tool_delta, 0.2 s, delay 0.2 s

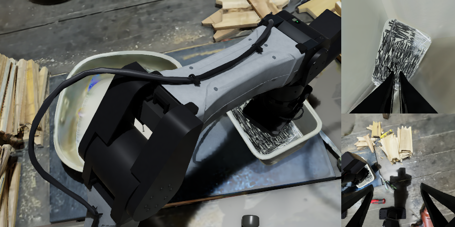R 288 403 251, 2 88 48, 100 1 -6, 98. L 63 671 297, -8 100 5, 66 1 75, 13. Camera 719, -15 89 43, 99 17 0

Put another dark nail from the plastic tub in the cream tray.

R500500500 L503500501500506498499
